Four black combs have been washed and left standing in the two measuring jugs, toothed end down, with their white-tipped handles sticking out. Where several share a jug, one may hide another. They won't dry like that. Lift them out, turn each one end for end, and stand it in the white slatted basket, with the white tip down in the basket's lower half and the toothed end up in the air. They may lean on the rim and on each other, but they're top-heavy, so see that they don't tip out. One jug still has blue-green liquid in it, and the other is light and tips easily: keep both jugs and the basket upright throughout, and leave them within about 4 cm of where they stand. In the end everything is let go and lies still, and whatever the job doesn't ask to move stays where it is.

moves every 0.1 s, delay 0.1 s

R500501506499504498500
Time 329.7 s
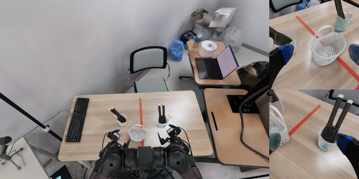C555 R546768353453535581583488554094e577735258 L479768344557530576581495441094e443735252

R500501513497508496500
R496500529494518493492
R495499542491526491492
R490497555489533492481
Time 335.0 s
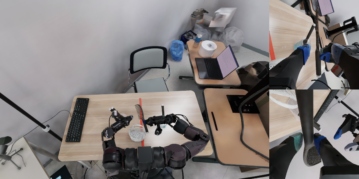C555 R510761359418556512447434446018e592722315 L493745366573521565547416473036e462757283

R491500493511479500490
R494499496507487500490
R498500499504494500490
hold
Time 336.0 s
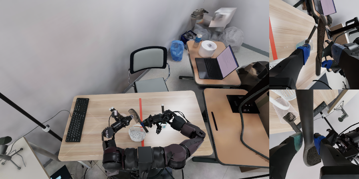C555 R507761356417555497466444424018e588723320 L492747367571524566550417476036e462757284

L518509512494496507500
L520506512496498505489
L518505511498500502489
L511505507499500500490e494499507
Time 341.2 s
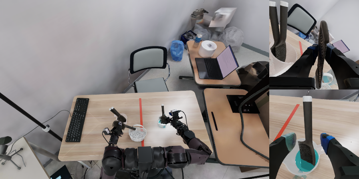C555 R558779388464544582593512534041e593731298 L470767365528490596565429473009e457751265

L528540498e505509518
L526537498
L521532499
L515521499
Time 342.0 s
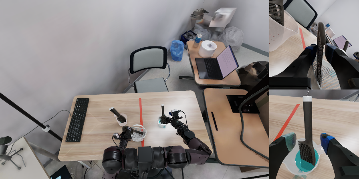C555 R558779388464544582593512534041e593731298 L483787364528489595563428473021e460755274

hold
hold
hold
R498506502 L497498497
R497511504 L493496494
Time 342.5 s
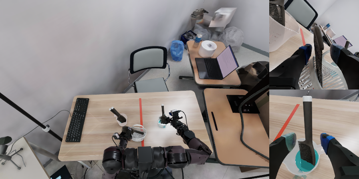C555 R558779388464544582593513534041e593731299 L483787364528489595564428473031e459755274

R493521508501500499500 L484492485
R490526513502499498500 L476489478e472485481
R489523514501499499493 L469485479498501505500e463479481
R492516516501500499493 L470483483497503509500
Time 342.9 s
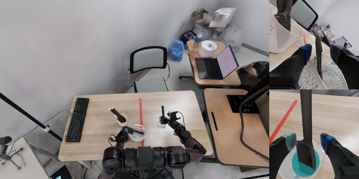C555 R555788390465545582593511534040e588737302 L475783358528490596565429474031e452751270

R496507513501500499493 L485480494496509512500
R496503509 L498478504495514515500
R498500505501499500466 L525473509497524512500
R498499502501499500468 L543471509497530509500
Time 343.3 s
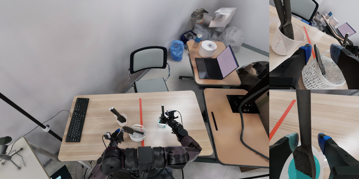C555 R554791394465544583594511533025e584740305 L472776357544503590572439467031e439743268

R500500501500500499482 L555469509497534507500e478493539
R500499501500500499483 L559468509498536506500e486499548
R499493501501499499483 L553472507500532506500
R500488502 L545474507501528505500
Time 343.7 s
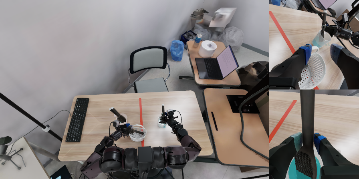C555 R553791395465544582593511534018e584739305 L493767361579515560556442441031e432741281

R498470504 L531482505500519503500
R499456507 L520487505501511501500
R497441509502500502490 L509496501500505501500
R495434509502501503490 L504498500
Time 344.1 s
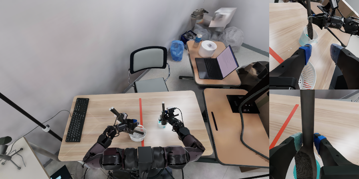C555 R553780395465546581593512534018e588736304 L504760363590519539543445429031e433742293

R489440504501504509490
R482451499500506517490
R471472490497510528490e490518487
R465487483494514535490e478533480
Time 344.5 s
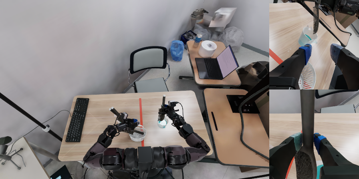C555 R549759397464541584592529525018e591733302 L505760363590519539543445428031e433742294

R458495478491514542490
R458497478491514545490
R465496482493513539490e455535474
R468498483493510534490e446533472
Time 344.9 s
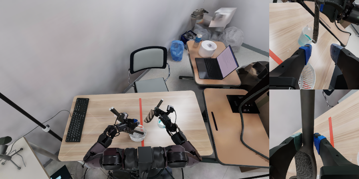C555 R534757388460532586564577501018e580745294 L505760363590519539542445428031e433742294

R479497489496507524490
R489497493498505515490
R496498497499502507490
R498497500e489503497
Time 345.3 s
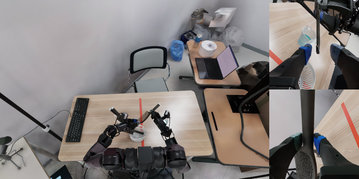C555 R527758384459526587538592490018e567753286 L505760363590519539542445428031e433742294

R500497501e493502499
R501498501
hold
hold
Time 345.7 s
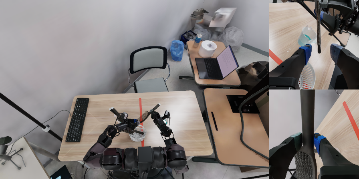C555 R526757384459526587536593490018e564753286 L505760363590519539542445428031e433743294

hold
L504501502
L508502504
L515505507499501500500
Re483504496 L520508510498501500500
Re479505496 L520507510498500500493
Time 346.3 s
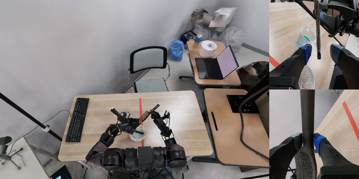C555 R526757384459526587537592490018e564754286 L510761364591518537541443428031e436745296

L517505509499499501493
L511504506500499501493
L507502503
Re486502498 L502502502500500501476
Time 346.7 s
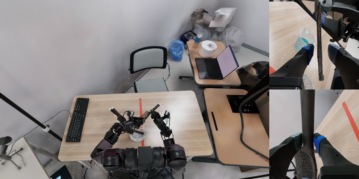C555 R527757384459526587536593490018e559755285 L516762367591519537541442429023e441748300

Re485503498 L500501502500500501477
L500501501500500500490
L500501501500500500492
R500499500500500500525 L499501501500499500492
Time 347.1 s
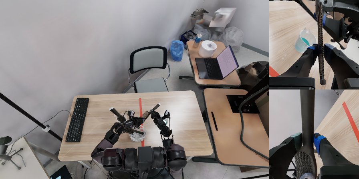C555 R527757384459526587537592490018e556755284 L516763368591519537541442429008e442748301

R500499500500500500525 L499501500500499501492
R501498497500500500520
R503499494
R507497486 L494502497501503504492
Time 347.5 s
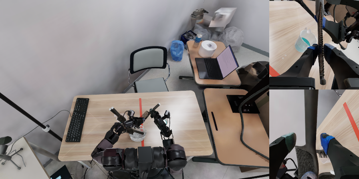C555 R527756383459525588537592491041e556755283 L516763368591519537541442430008e441747301

R511495480e499496479 L489502493500505508492
R513495478e498495477 L477502486501512518492
R514495479 L469502480502519525492e478479508
R508497485 L458500477505525532492e477473512
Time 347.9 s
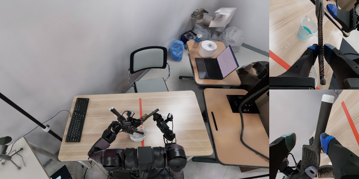C555 R531754376459525588537593490042e556754277 L510766362590537524542449425008e437743302

R505498492501500500500 L453498476507528536492
R502499497 L447495484510528538492
R501501498 L447493488510528538492
Re495501500 L451490497510523535492
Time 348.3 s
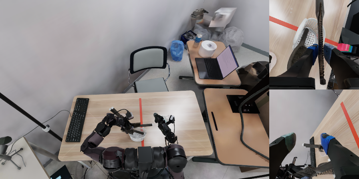C555 R533753373459524588536593491042e556753273 L491766352562578496528473408008e429732308

Re494501500 L456489503510520531492
L470491504507514521492e491466512
L479493503505508513492
L490496501503504506492
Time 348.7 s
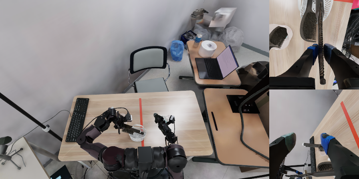C555 R533753373459524588536593491042e555753272 L476764352527596493511490401008e426721314

L496498500
hold
hold
hold
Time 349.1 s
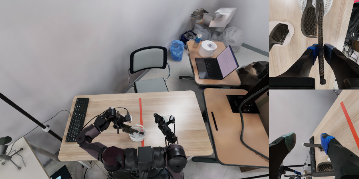C555 R533753373459525588536593491042e555753272 L475763352524597494509492401008e425719315

L499506500
L501512498500499501492
L506525495499498501492
L512535493e504507502
L519540493e508510506
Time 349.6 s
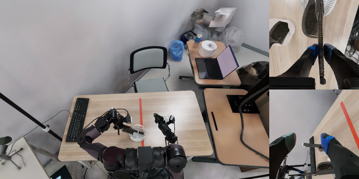C555 R533753373459525588537593491042e555753272 L475769352522598496511494401008e426721314

L520540496
L520534499
L517531496
L511520497
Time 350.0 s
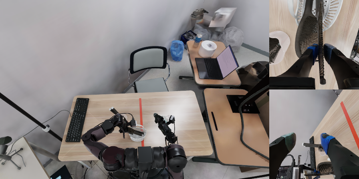C555 R533753373459525588537593491042e555753272 L483783351522597496510493401008e430726317

L507513497
L503507499500498500524
L502504499499499500524
L501502498499500500518
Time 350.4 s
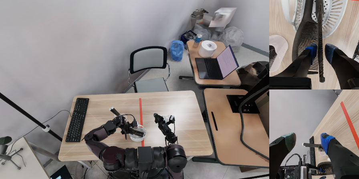C555 R533753373459525588537593491042e555753272 L485787351522597496511493401021e432728318

L501502499
L501502499
L501501499
L501501498
L502501498
L502501499
L501502499
L502501498
L501501498
L501501498
L501502499
L501502499
L501501498
L501501498
L501502499
L501502499
L501501498
L501501498
L501501499
L501502499
L501501499
L501501498
L501501499
L501502499
L501496499
L501491499
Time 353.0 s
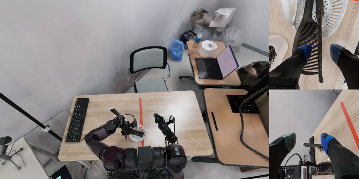C555 R533753373459525588537593491042e555753272 L485787351522597495511493401031e432728318

L502478501
L501467504
L504462513501495496500
L506463520501491493500
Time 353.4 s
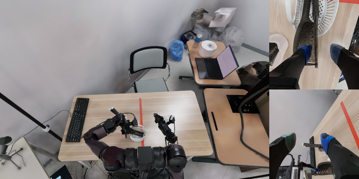C555 R533753373459525588537593491042e555753272 L486779351523597493511490401031e431725319

L504475528501482490505
L501485534500473487505
L492494532500464486500e489498488
L485498530501458486500e486501480
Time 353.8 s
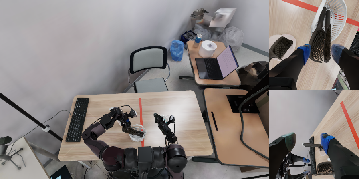C555 R533753373459525588537593491042e555753272 L487769362538592504537488408036e430723319

L476500524502456488500
L474497521503456489500
L473496518505456491500
L474496518506456492500e495512477
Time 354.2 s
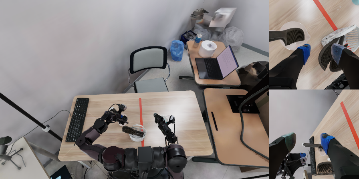C555 R533753373459525588537593491042e555753272 L477768373541584535583482447036e425723310

L474497517507456493500e501519481
L474497518509456493500
L477497517510457495505
L476497517509457496505
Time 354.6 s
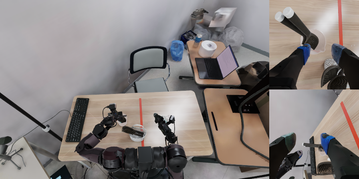C555 R533753373459525588537593491042e555753272 L464765382513574566598479504037e428731304

L479501512507458493500e597575488
L475505509506459494500e595547495
L486507504503473495500
L494506502501485497500
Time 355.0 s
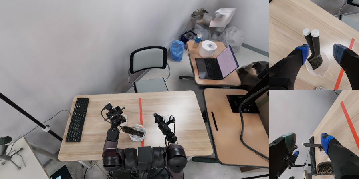C555 R533753373459525588537593491042e555753272 L456762387479564574583472548040e457754303

L494503501500493499500
L499503500
L498501500
L499502500
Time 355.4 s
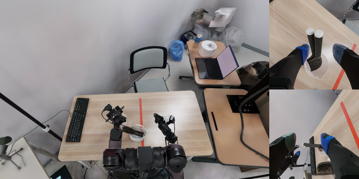C555 R533753373459525588537593491042e555753272 L454763387473564572578471555040e464755303

hold
hold
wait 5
R499500501501497496500 L501506501
R498500501502495493500 L501511503
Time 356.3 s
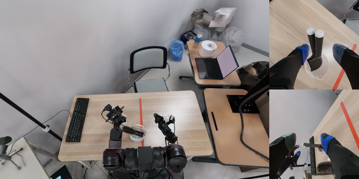C555 R533753373459525588537592491042e556753273 L454763388473564572578471556040e465755303

R497500502506489483500 L502521506e520502498
R494501503509483476500 L503530508e523502498
R494502504513478469500 L502530508497499499494
R493502504516475465500 L498523509497499499494
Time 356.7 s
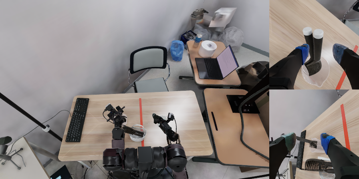C555 R531753373450527582560580511042e564752277 L455771391473564572578470555039e470756303

R493502504518474465500 L497512508499500500494
R493502505519473466500 L498505506
R493502505521472467500 L499502503500500500466
R494502505523472469500 L499499501500500500467
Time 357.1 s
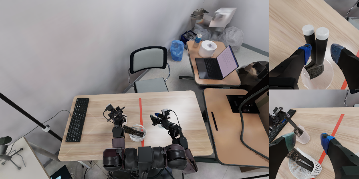C555 R526753374435533569576535555042e576748286 L454776394473565571578471556026e471755304

R494501505525472471500 L500498501500500500481
R494501505525471472500 L499498501501500500483
R494501506526471474500 L498492501501500500483
R494500506528471476500e525468532 L499488500500500500483
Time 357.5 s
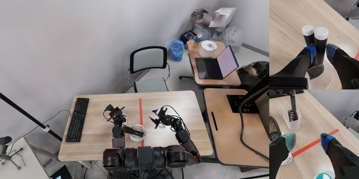C555 R523754375424538552548479585042e583742297 L454776394474565571578471556018e471755305

R494502505528470478500e525463533 L497471502
R496503504528469478500 L493457503
R496503505529470480500 L494443506503500501490e496491522
R494500505530469483500 L496437506503501500490e499487528
